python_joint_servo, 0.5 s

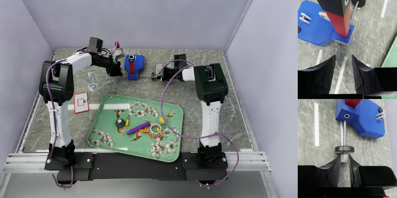R joints 10 125 74 8 -51 -69, 481 -97 39, 29 85 -44, 87 -5 49, 18. L joints -12 125 94 -25 46 47, 480 105 84, 24 -78 -58, -96 -29 0, 37. Camera -197 -38 878, 53 -2 -85, -1 -100 1
right.servo_j([0.177, 2.188, 1.290, 0.135, -0.886, -1.212])
right.gripper.move(0.018)
left.servo_j([-0.215, 2.176, 1.637, -0.433, 0.805, 0.821])
left.gripper.move(0.037)

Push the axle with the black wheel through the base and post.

right.servo_j([0.183, 2.191, 1.293, 0.167, -0.882, -1.197])
right.gripper.move(0.004)
left.servo_j([-0.215, 2.175, 1.634, -0.440, 0.806, 0.820])
left.gripper.move(0.038)
